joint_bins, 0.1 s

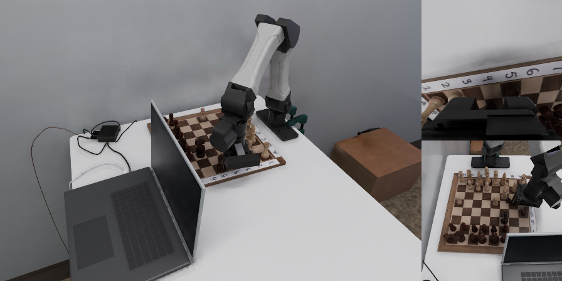R joints 32 105 65 -55 5 -46, 249 100 25, -3 -12 -99, 98 -22 0, 14. Camera 584 732 644, -31 -72 -62, -92 39 0

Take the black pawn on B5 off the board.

128 126 133 122 128 128 8
